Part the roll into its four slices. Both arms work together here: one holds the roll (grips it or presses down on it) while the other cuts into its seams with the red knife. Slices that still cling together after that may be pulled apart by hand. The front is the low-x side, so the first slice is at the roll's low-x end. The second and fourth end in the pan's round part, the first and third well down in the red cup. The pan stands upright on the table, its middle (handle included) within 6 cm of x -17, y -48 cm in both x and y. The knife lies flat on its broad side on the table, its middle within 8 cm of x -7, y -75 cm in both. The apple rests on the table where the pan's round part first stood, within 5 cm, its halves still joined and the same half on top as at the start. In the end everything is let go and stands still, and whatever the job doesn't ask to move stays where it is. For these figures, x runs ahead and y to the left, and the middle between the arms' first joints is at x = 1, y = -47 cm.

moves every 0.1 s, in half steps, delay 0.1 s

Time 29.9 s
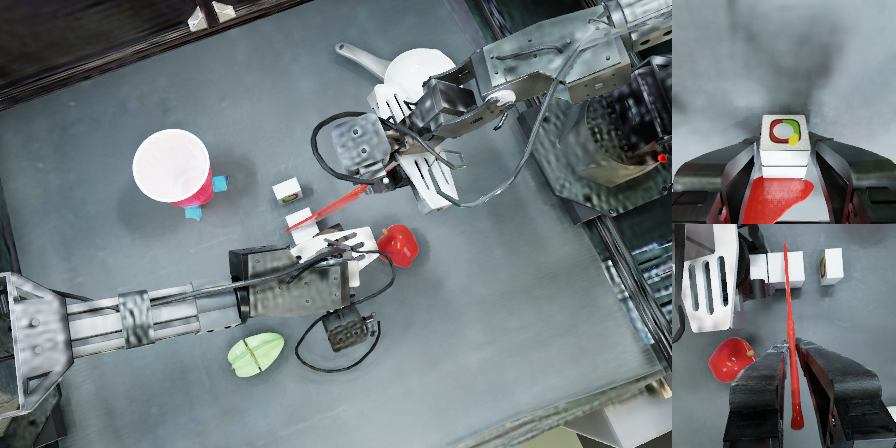C577 R511654294452586482463499593004 L491682281486594531592501539036

R488498508 L498506499
R489498506 L500506500
R489496506 L501506498
R489496506 L501504498
R491496507 L500506500
R491496507 L501504498
R491496507 L500504500
R491496507 L501504498
R491496507 L498506499
R491496507 L501504498
R491496507 L500506500
R491494507 L501504498
R491494507 L498506499
R491494507 L501504498
R491494507 L500506500
R484500506502498496497 L501504498
R477506503505496489497 L500504500
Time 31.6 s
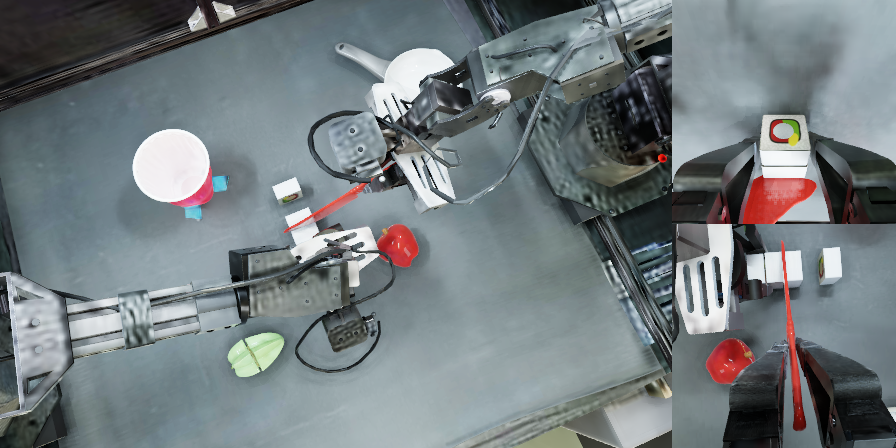C577 R510655294453587482463499593004 L491682281486594531592501539036

R478512502504498491497 L498506499
R478514500 L501504498
R482518497 L498506499
R479514493 L501504498
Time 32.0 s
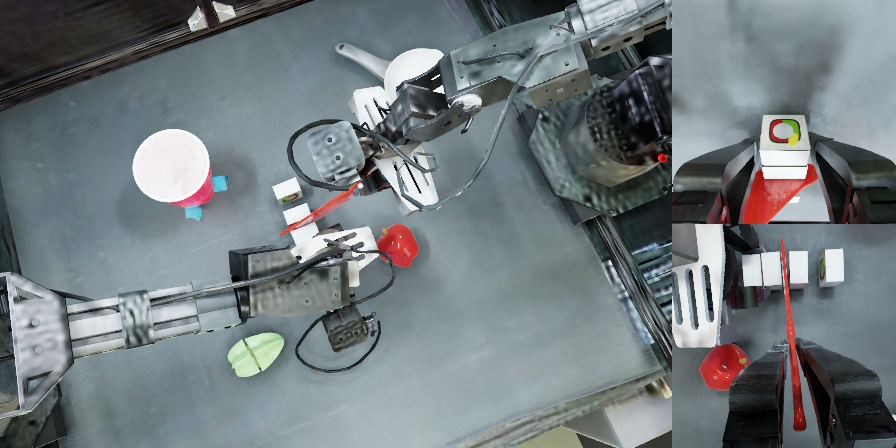C577 R507658294458589483462499592005 L491682281486594531592501540036

R483506499 L500506500
R487498505 L501504498
R489492511 L501506498
R488492514 L501504498
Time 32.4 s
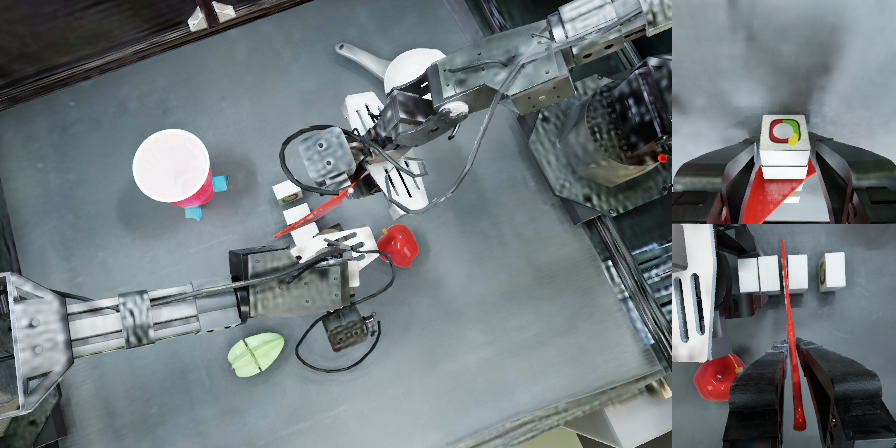C577 R505660294458589483462499592005 L491682281486594531592501540036

R488492514 L499506497
R490492513 L501506498
R492492510 L501504498
R496492505
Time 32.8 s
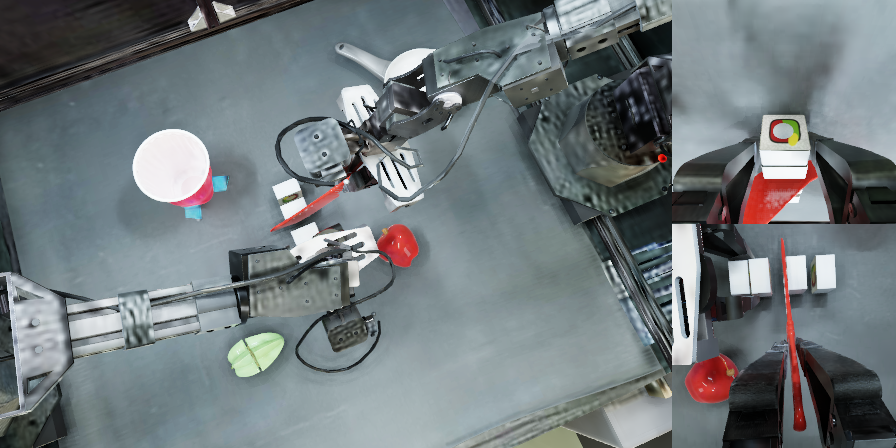C577 R504660297458589483462499592005 L491682281486594531592501540036

R509472499 L501504498
R522454498 L501506498
R533434499 L500504500498500499515
R538426498 L498506499497500501515
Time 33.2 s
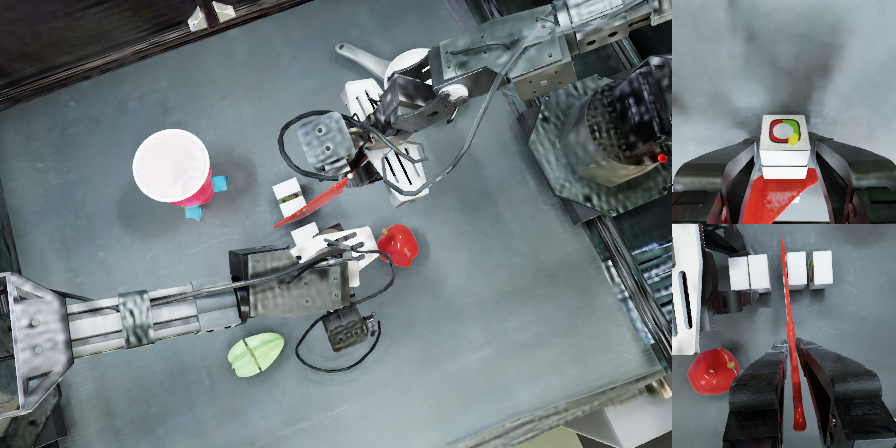C577 R506656297458589484462499593005 L491682281486594531592500539038

R537442494 L498504499499500502510
R534462490
R532482481 L502494490
R530494474 L506492481
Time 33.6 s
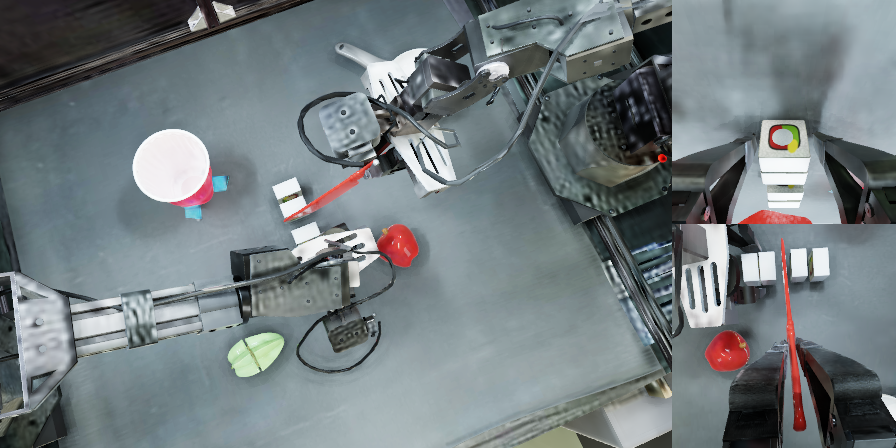C577 R511648297457589484463499593005 L492683281486594531592501540050

R520506472 L511492474
R513514475 L516492466
R507510483 L514490476
R508508492 L511490489
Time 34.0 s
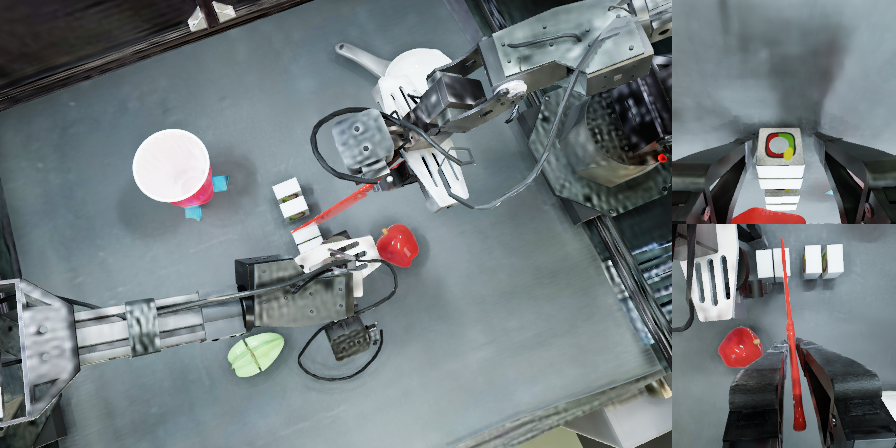C577 R513649292457588483462499593005 L492683277485594531592502539050

R508506497 L507492499
R508506497 L505490498
R506504496 L505490498
R506504496 L505490498
R507506499 L505490498501500498476
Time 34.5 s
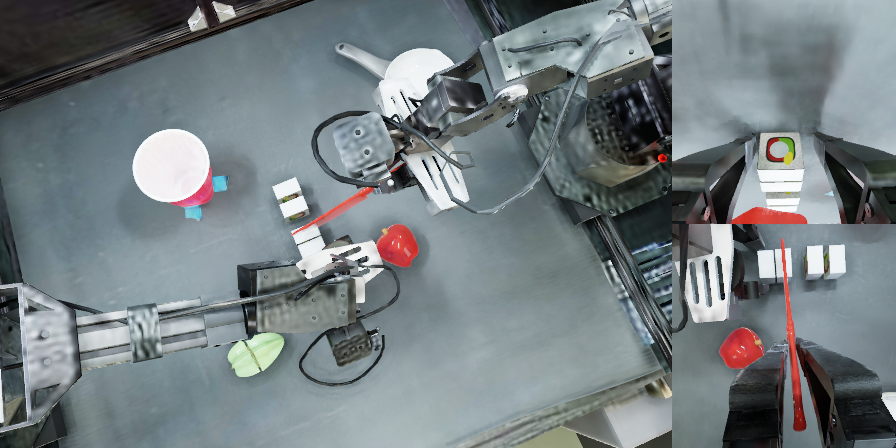C577 R513649292456588483462499593005 L492683277485594531592502539050

R508504497 L505490498501500498476
R506504496 L506494500501500498486
R505504498 L504496500501500498491
R506504496 L506500500501500498491
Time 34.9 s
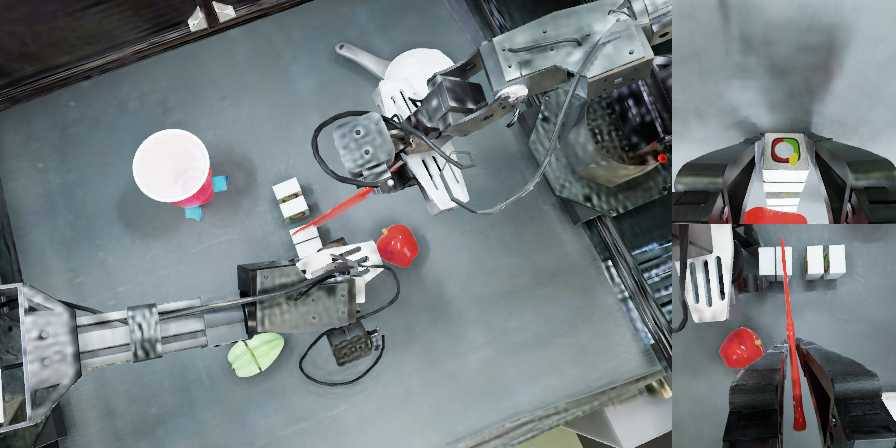C577 R513649292457588483462499593005 L493683277485594531592501539035

R506504496 L504502500501500498491
R505504498 L504500500
R505502498 L503502499
R505504498 L503502499
R506502496 L505502498
R508504497 L503502499
R505504498 L503502497
R506502496 L503502497
R506504496 L503502497
R508506497
R505504498
R505504498 L502504496
R508504497
R507504499
R507504499
R504510491501504498497 L501504498
R500518485502510494497 L498504499
R498518484502506496497
R495514487
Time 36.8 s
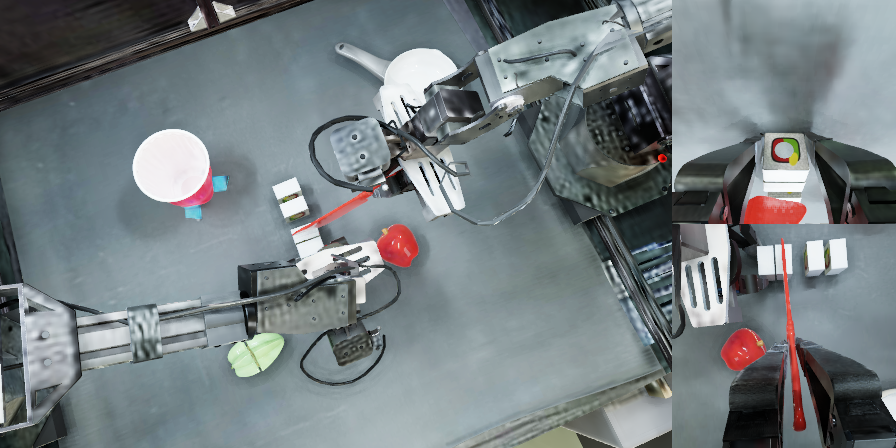C577 R513651291458590485466499594005 L493683277485594531592501539035

R494506489
R498502484 L498504499
R501500481
R504500480
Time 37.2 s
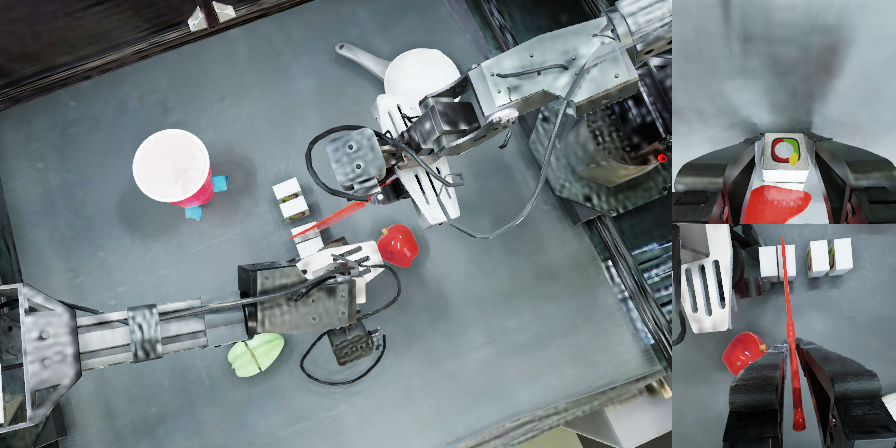C577 R513653290458590486467499594004 L493683277486594531592501539035

R505502478
R505502478
R502502484
R502500490 L498504499
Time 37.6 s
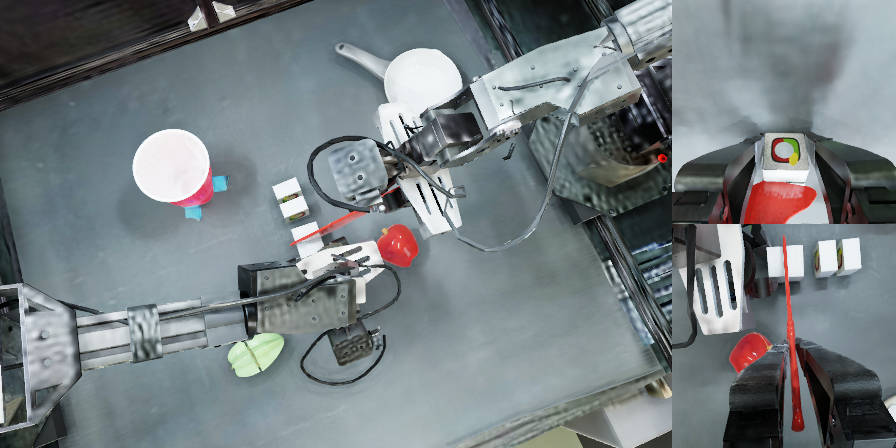C577 R513653288458590486467499594004 L493683277486594531592501539035

R500500496
R498500499
R497500503
R494500508
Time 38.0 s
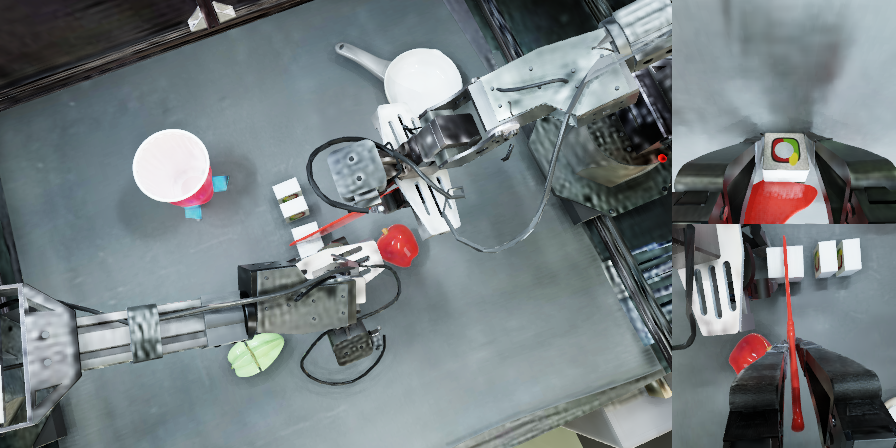C577 R513654288458590486466499594004 L493683277486594531592501539035

R494502510
R493500512
R493500512
R490500509
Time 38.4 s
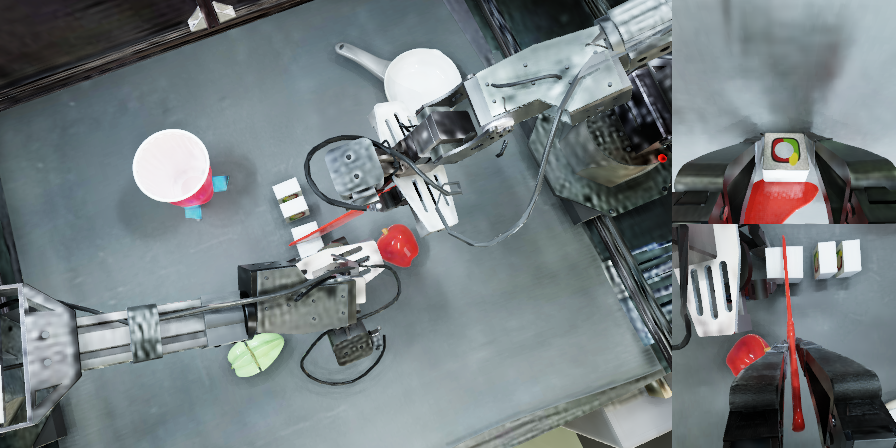C577 R512654289458590485465500594004 L493683277486594531592501539035

R491500507
R493500506 L499502497
R496498505
R495498507
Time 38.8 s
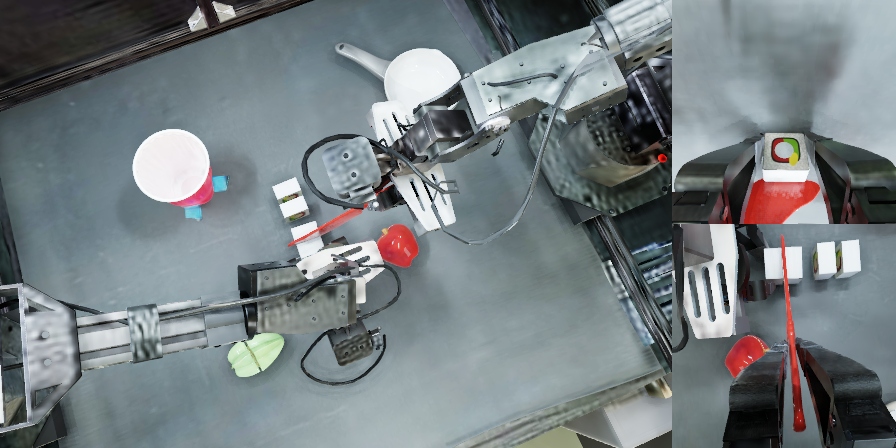C577 R512655289458590485466500594004 L493683277486594531592501539035

R496498505 L498504499
R496498505
R496496505 L498504499
R496498505
R495498507
R496498505
R496496505
R496496505 L499502497
R496496505
R490502504503500499497
R482506506502498494497
R480514502
R478516500
R478512495
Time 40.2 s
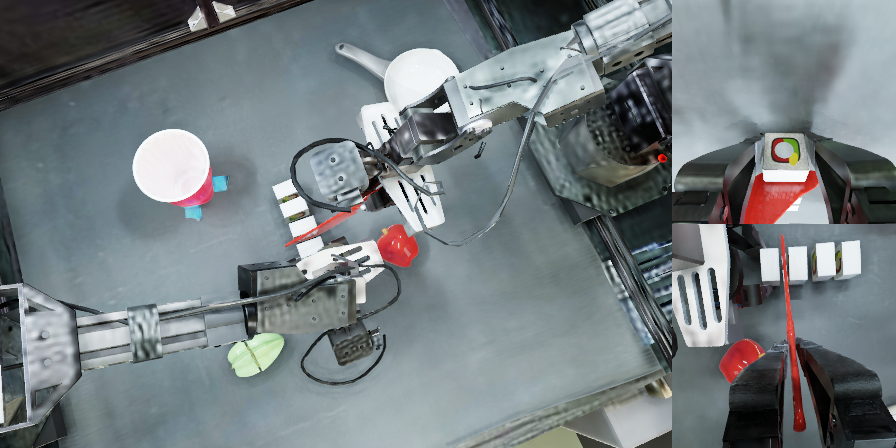C577 R510657289461591486465500594005 L493683277486594531592501539035

R479512493
R484504496 L500500494
R488496497 L504494491
R491492501 L504492484
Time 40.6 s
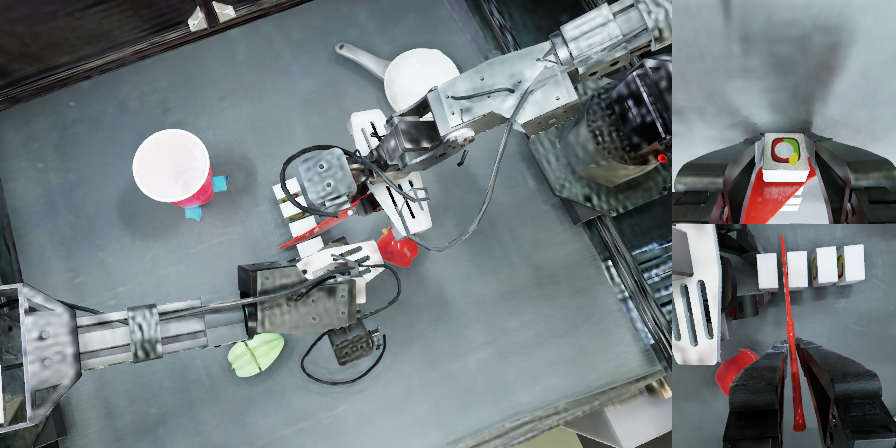C577 R507660289462591486465500594005 L493683277486594531592501539035

R493492501 L509488478
R495492502 L511488472
R496492500 L513488473
R494490500 L513488473
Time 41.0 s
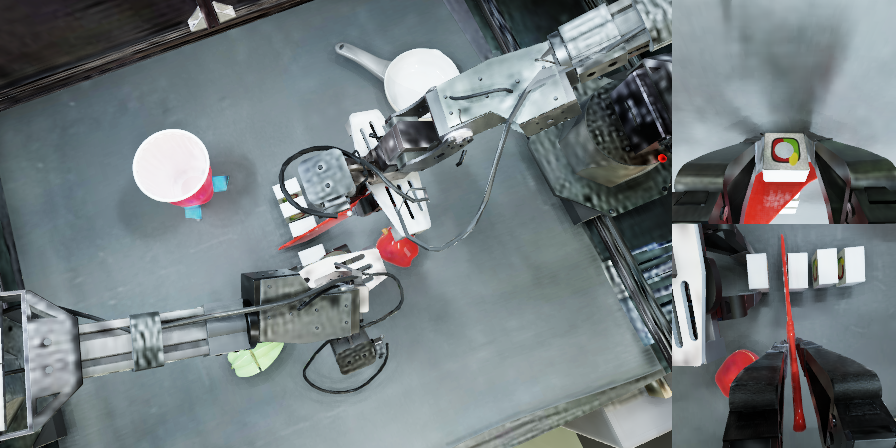C577 R507660289462591486465500594005 L494683274485594531592501540035

R496492500 L513492473
R494490500 L511496479
R496492500 L509502484
R507472499 L506504492
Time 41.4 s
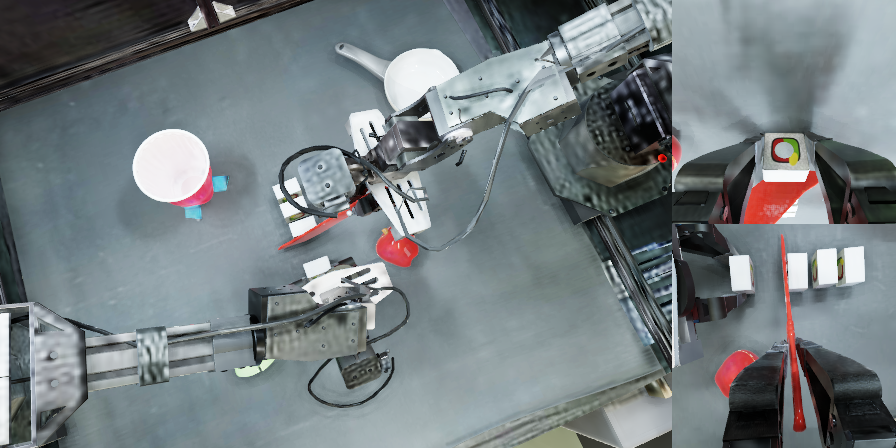C577 R507660289462591486465500594004 L495683270485594531592501539035

R519454497 L502508494
R519432495 L504506495
R519424491 L502506496
R516436494 L502506494
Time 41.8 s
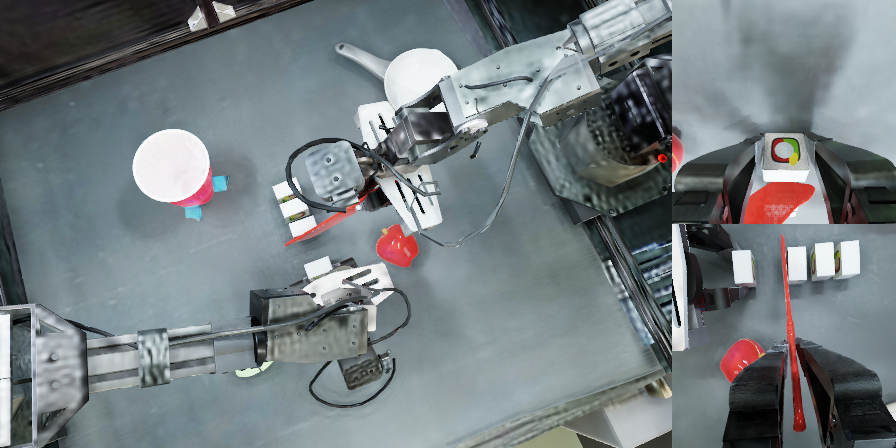C577 R510655289463592486465500594004 L496683270486594531592501540035

R512450496 L502506494
R505466498 L502506494
R502476496 L502506494
R498480495 L502506494498500499517
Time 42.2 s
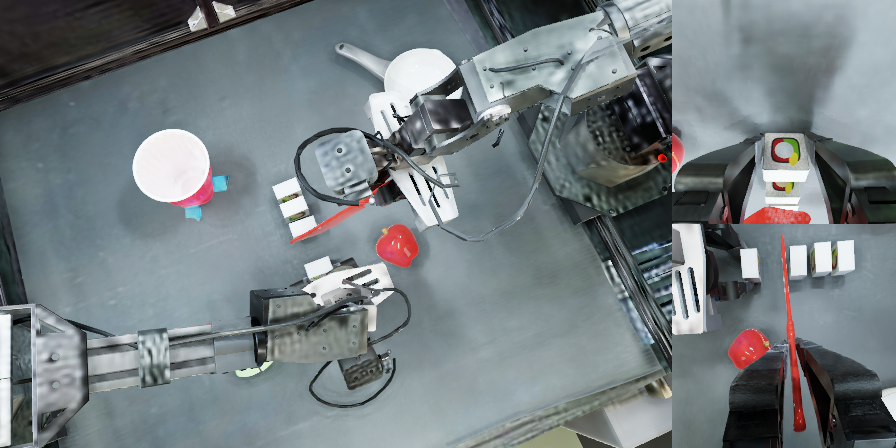C577 R512649289463592486465500594004 L496683270486594531592501540035

R498482495 L502506494500500500517
R498482495 L500508494499500502512
R498482495 L494506493
R498486495 L492508492
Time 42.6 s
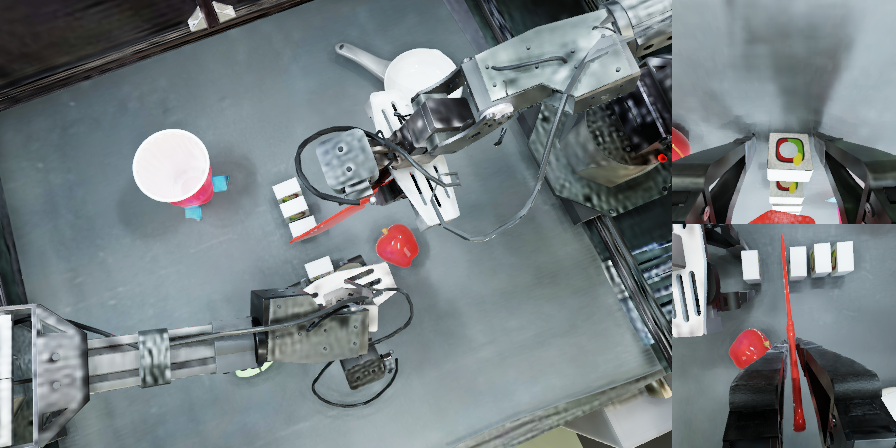C577 R512648289462591486465500594004 L497683270487594532592499539050

R498490495 L494506493
R497488497 L492508492
R499492497 L492508492
R499490497 L492508492
R499490497 L494506493
R499490497 L494506493
R499492497 L494508493
R499490497 L494506493
R499492497 L494506493
R499490497 L494508493
R548490515 L500462480
R596490535 L504416469
R616466544494490500497 L488414476494466489489
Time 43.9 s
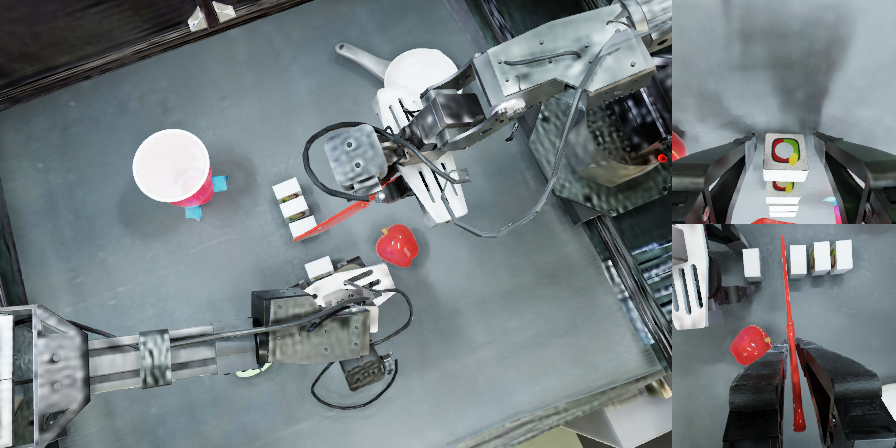C577 R516647290461591486465500593004 L496682269484594531591502540050

R611444542487478495497 L473424493494434472489
R619446517470456483497 L454448511492412466493
R635460493456436475497 L443464524491408470500
R646492478447426471497 L440470525490406472500
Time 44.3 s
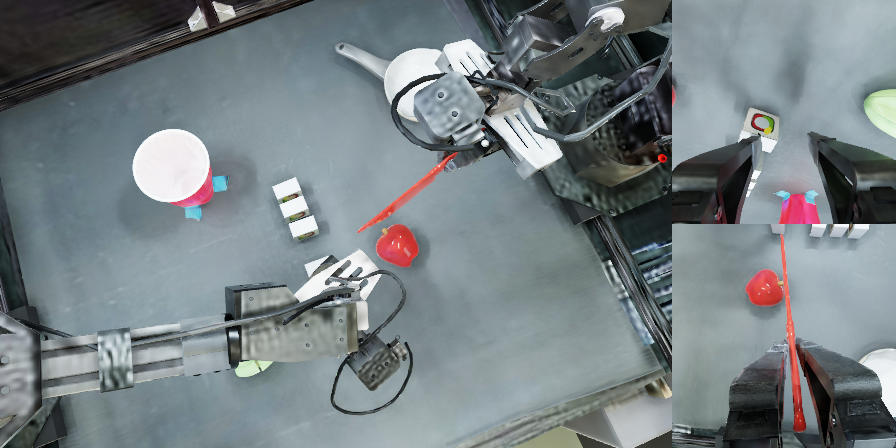C577 R536638296469590470445509583004 L491674266486597521568495573040

R649516471443422470497 L442470519490406472500
R608570474443422470497 L441472517491406475500
R569610479442420467497 L441474517490406476500
R538636486445424466497 L443474517490406478500
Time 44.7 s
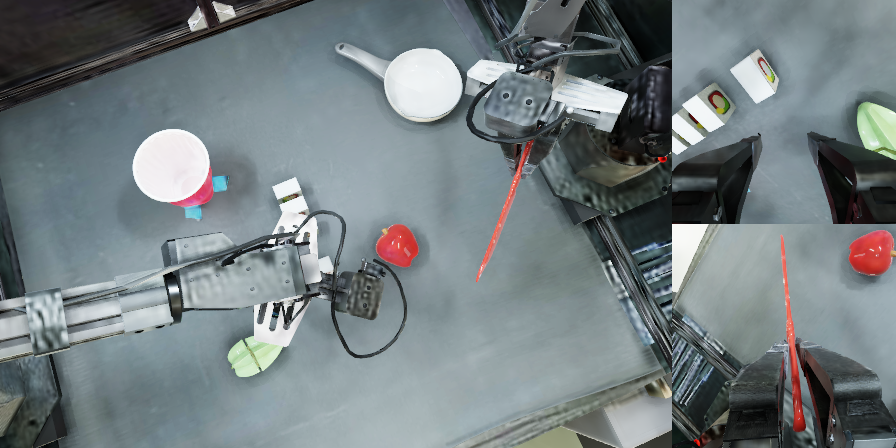C577 R557646293510576436414539533004 L479672268492599506506494600040

R526638489445424466497 L443476517487408479500
R521620491458440472497 L462480513492442488500
R514600493468454478497 L481484509497474492500
R513574495481474488497 L496486500
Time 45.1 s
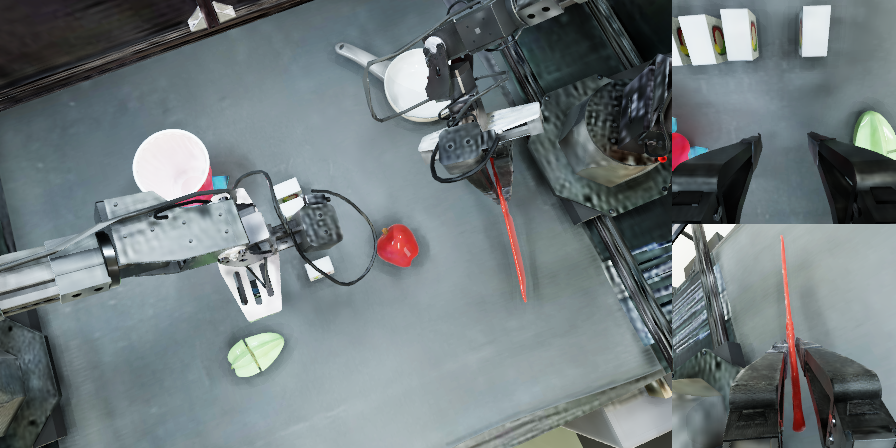C577 R559669292547554430418555487004 L472670271498600499466501594040

R510554498492488492497 L500486500
R510526498497496497497 L499486502
R508510497 L499486502
R508502497 L499486502
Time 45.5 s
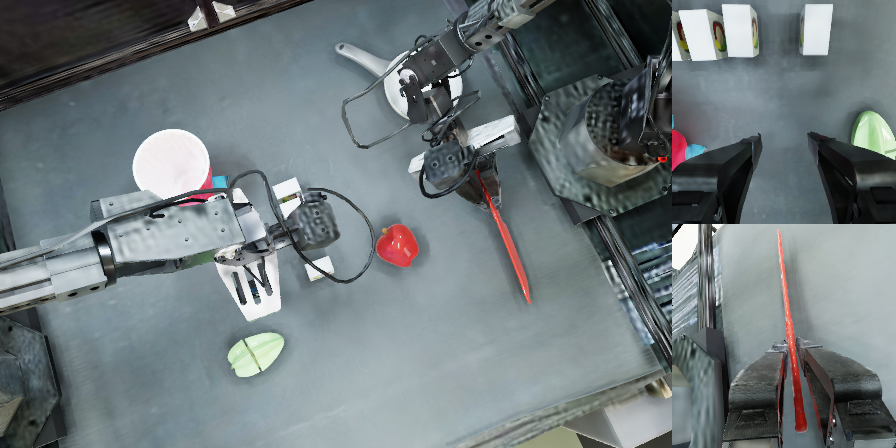C577 R559675292552551431420557482005 L472670270499600499465501594040

R508500497 L497492501
R508498497496498498521 L497492501
R508498497496498498521 L499492502
R509496495496498498516 L499492502
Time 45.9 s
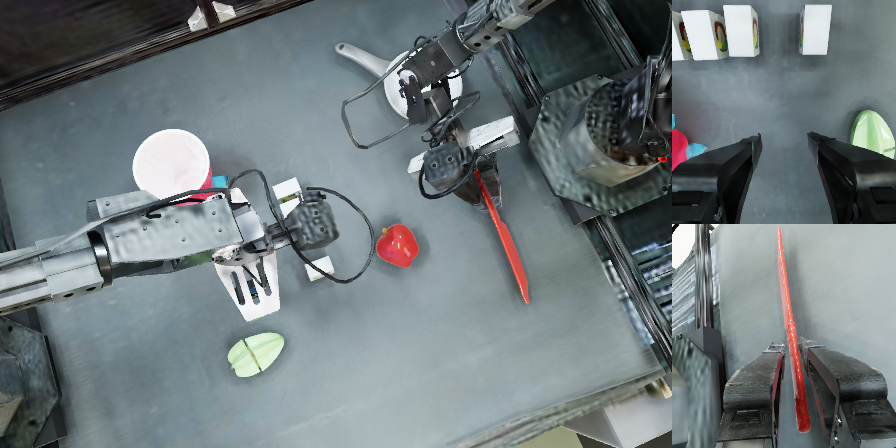C577 R559676292551551431419557482022 L472669270499600499465501594040

R510496496 L499492502
R509496495 L499492502
R509496495 L499490502
R510496496 L499492502
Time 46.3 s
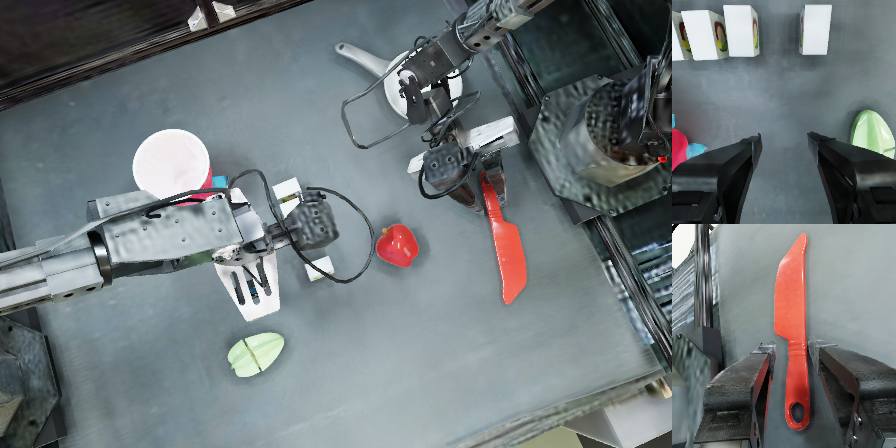C577 R559676292551551431419556482025 L472669270499600499465501594040

R509496495 L501494503
R510496496 L499498502
R510496496
R509496495
R510494496
R509496495
R510496496
R510494496
R497482512 L539502501
R485470526 L576508499
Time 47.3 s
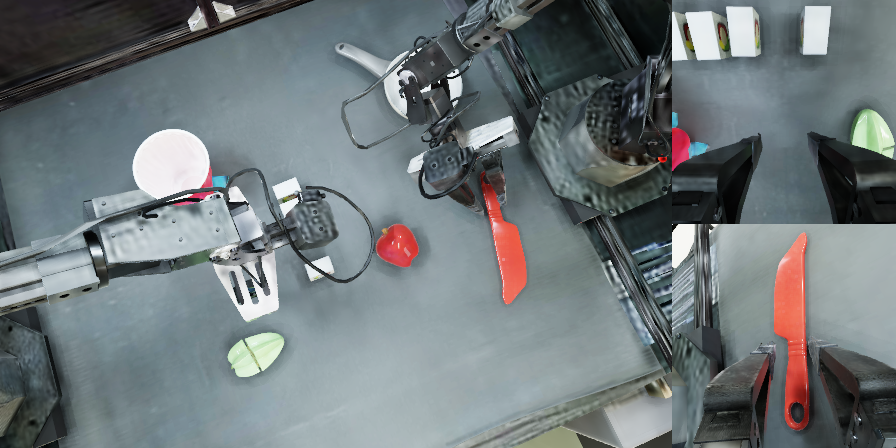C577 R559676292551551431419556482025 L473668271500600499465501594040

R474440541509504493537 L601518496
R469416550521510491537 L610520491
R456432564549528486523 L587544493
R449462576570542483505 L564566496
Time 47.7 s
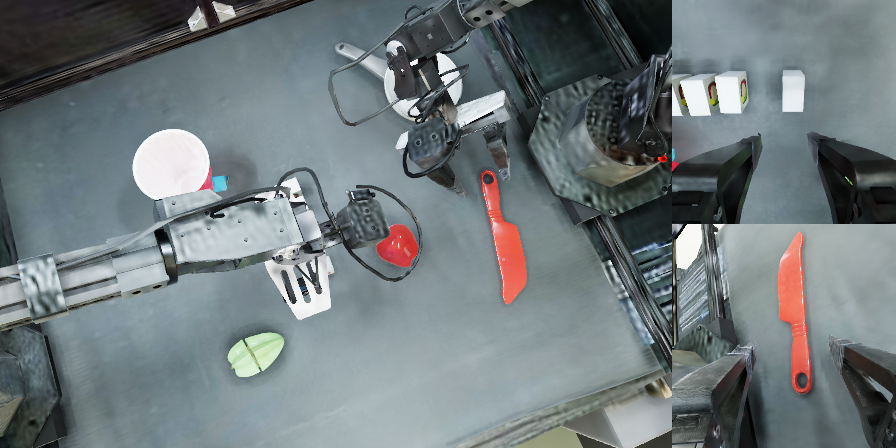C577 R553667300551556434422562492058 L488670271500600500465500594040

R444484583580556484500 L535568499
R441492586580562490500 L518562499
R436494586576568495500 L510538498
R435492588574572500500 L505522498
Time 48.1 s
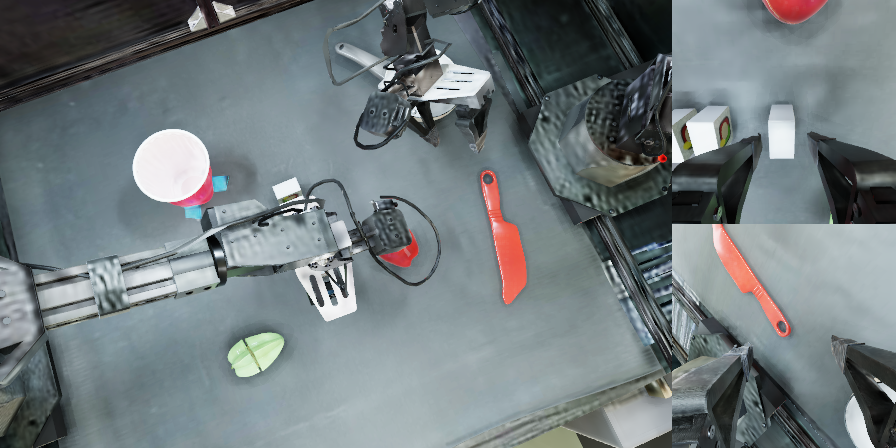C577 R542665316536581454441558556061 L494680271500600500465501594040

R435492588568578509500 L502512496
R435492588564582513500 L500512496
R435492588557586519500 L500512496
R435490588553588524500 L500512496
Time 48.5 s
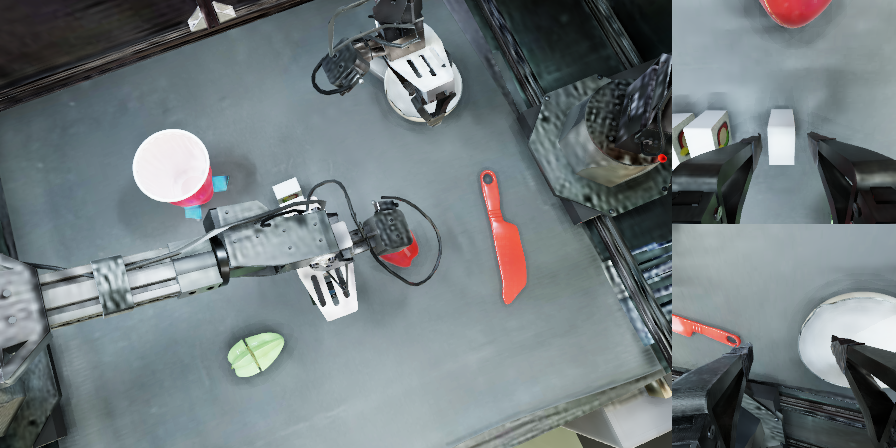C577 R532665328517595474474530592061 L494680271501600500465501594040

R435490590545590532500 L500512496
R435488588541590537500 L500512496
R444500577531576535500 L500512496
R460514566524564531500 L500510496
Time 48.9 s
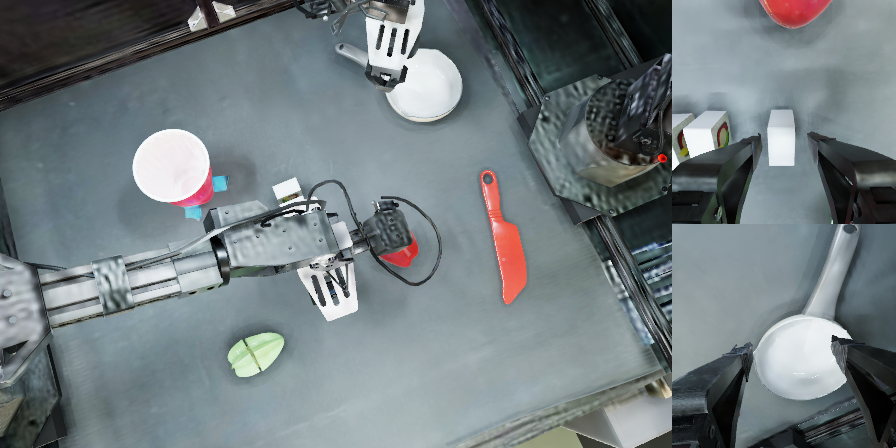C577 R518664345489599501533503594061 L494680271501600500465501594040

R482512538514536519500 L500510496499502502468
R499508517506514507500 L500508496499502502468
R509506504 L501504498499500502481
R510504502 L501504498499500502487
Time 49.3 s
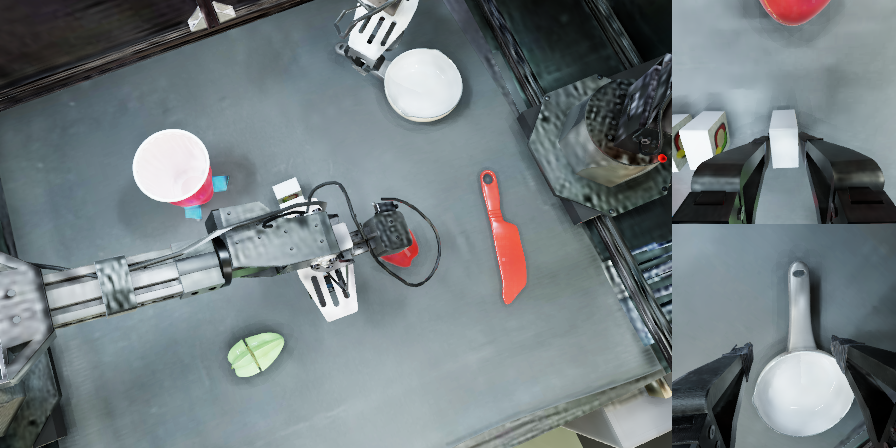C577 R514665350481598509547501588061 L494681271500600499466501594021

R511504500 L501504498500500500487
R508504501 L501502498500502500487
R511504500 L501504498
R508504501
R508504501 L501504498
R508504501 L501504498
R511506500 L501504498
R511504500 L501504498
R508504501
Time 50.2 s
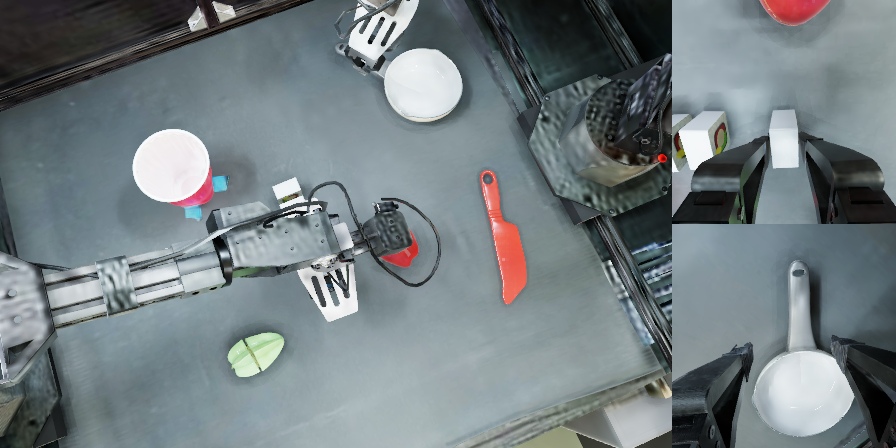C577 R515666350481598509547501588061 L494681271500600499466500594021

R506504500
R506502500 L501504498
R506502500
R506502500 L502502496
R506504500 L502502496
R506504500
R506504500
R506504500
R506502500
R504502500
R506502500
R510530508500496500489 L501478498
R513558516500492500489 L501452498
R510572517500494500493 L503404499500498500490
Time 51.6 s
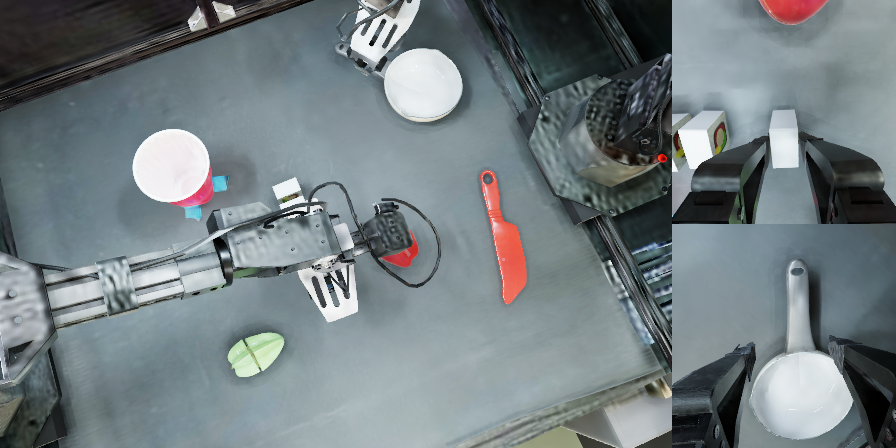C577 R515668350481598509546501589054 L494681270498600499466500594021

R506572511 L505362504502494496490
R502558505 L507332509503490493490
R501546503 L505324509503488493490
R503528499 L492328514502488494490
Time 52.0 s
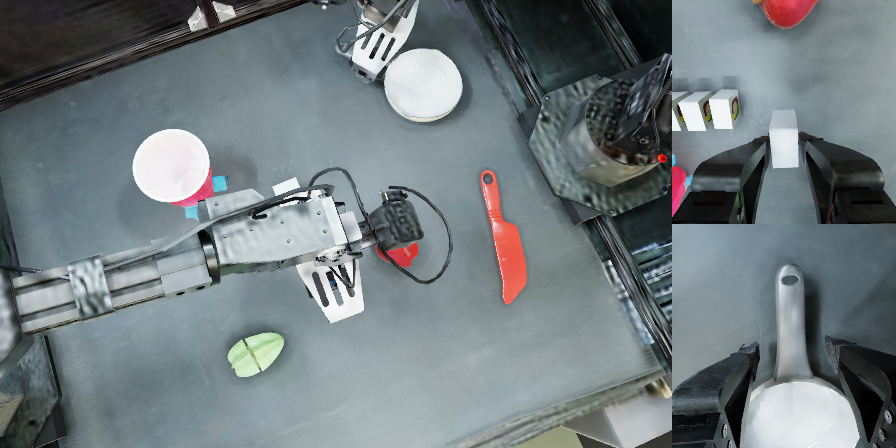C577 R515679353481598509545501589050 L494663270496600498464500593021

R503514499 L479332519502486494490
R505506498 L440376546503486493490
R505504498 L405416573503486493490
R507504499 L377454594502484494490
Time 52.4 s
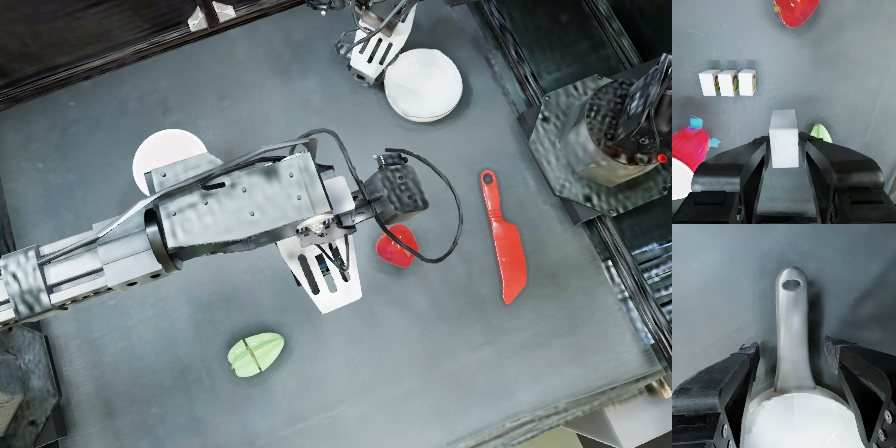C577 R515681353481598509545501589050 L490642272497600499460500592021

R505504498 L368472595502484496490
R507504499 L370480589502486496490
R507504499 L372482583502486496490
R505504498 L371490581501486498490
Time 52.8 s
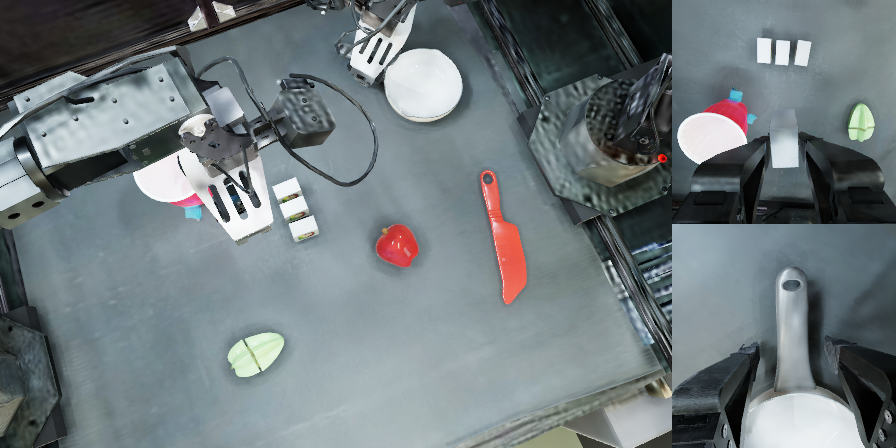C577 R515681353481598509545501589050 L467639290499600499453501589021

R505504498 L371498581501486498490
R505504498 L404544560501486498490
R506504500 L435586538501486498490
R505504498 L468614515503490499490
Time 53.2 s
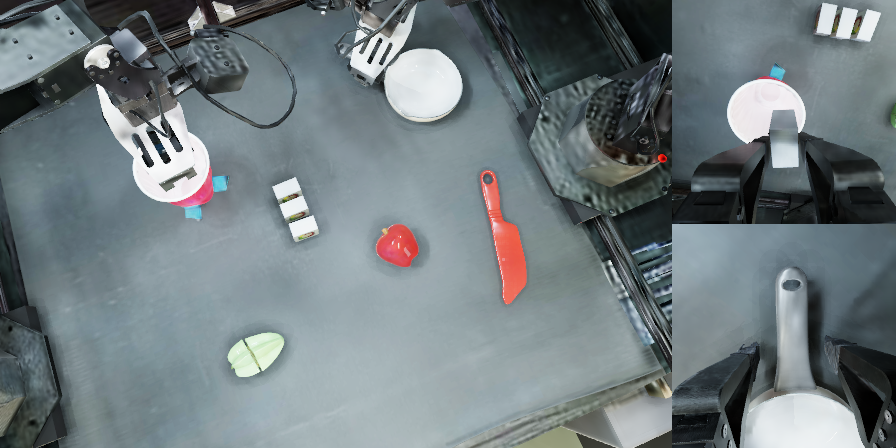C577 R515681353481598509545501589050 L451644300499600498448501585021

R504502500 L484624506501494498490
R504502500 L488612504
R504502500 L488592504
R503502499 L488568504
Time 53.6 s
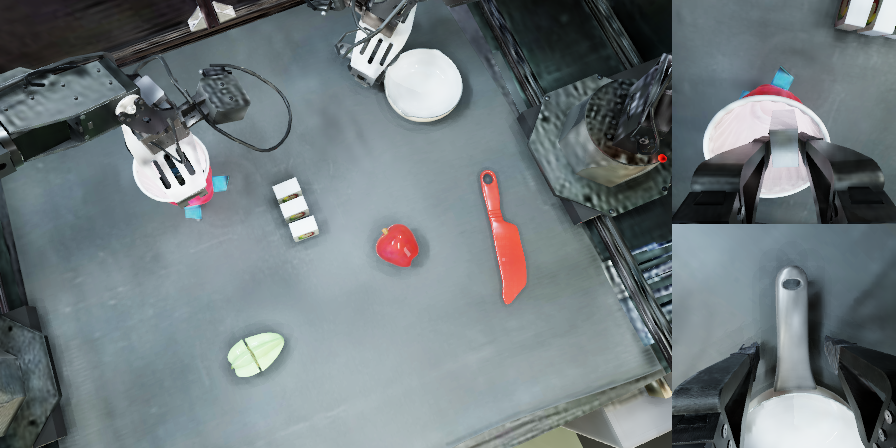C577 R515681353481598509545501589050 L449665301500600500446500584021

R504502500 L491556501
R505502498 L499536493
R504502500 L504520486
R504502500 L507512483
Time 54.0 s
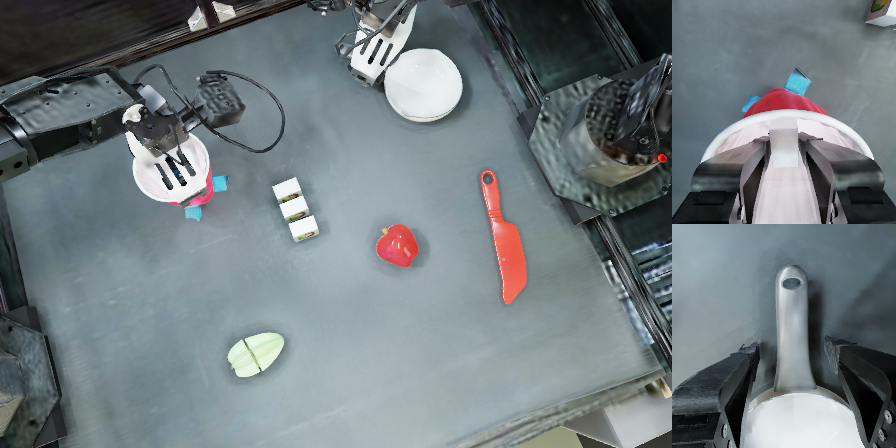C577 R515681353481598509545501589050 L447671304500600501444499583021

L507512483
R504500500499498497460 L507512483497500501514
R504500500499498497460 L507512483497500501506
R504502502501498498472 L509510484
